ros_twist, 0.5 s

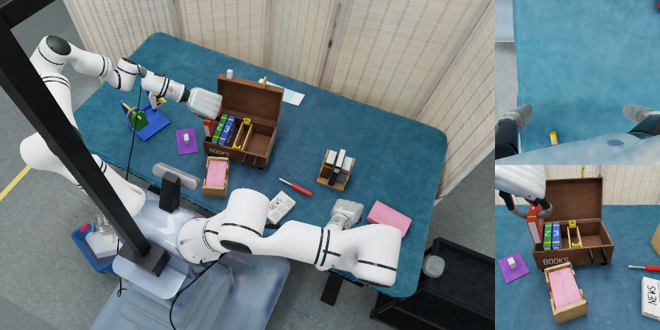R 287 -421 79, -8 5 -100, 100 0 -8, 94, tips -5 70 143, -12 152 152, -15 87 76, -34 78 72, -51 80 66. L 426 104 181, 11 2 -99, 14 -99 0, 21, tips 1 94 121, 21 117 148, 21 87 84, 37 78 73, 54 80 67. Camera -237 -341 1155, 48 22 -85, 42 -91 1

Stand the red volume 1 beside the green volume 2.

right_twist: {linear: {x: -0.040, y: -0.099, z: -0.045}, angular: {x: -0.22, y: -0.10, z: 0.15}}
right_gripper: {position: 0.100}
right_thumb: {thumb_x: 0.000, thumb_y: 0.000, thumb_z: 0.000}
right_index: {index_x: 0.000, index_y: 0.000, index_z: 0.000}
right_middle: {middle_x: 0.000, middle_y: 0.000, middle_z: 0.000}
right_ring: {ring_x: 0.000, ring_y: 0.000, ring_z: 0.000}
right_little: {little_x: 0.000, little_y: 0.000, little_z: 0.000}
left_twist: {linear: {x: 0.000, y: 0.000, z: 0.000}, angular: {x: 0.00, y: 0.00, z: 0.00}}
left_gripper: {position: 0.000}
left_thumb: {thumb_x: 0.000, thumb_y: 0.000, thumb_z: 0.000}
left_index: {index_x: 0.000, index_y: 0.000, index_z: 0.000}
left_middle: {middle_x: 0.000, middle_y: 0.000, middle_z: 0.000}
left_ring: {ring_x: 0.000, ring_y: 0.000, ring_z: 0.000}
left_little: {little_x: 0.000, little_y: 0.000, little_z: 0.000}
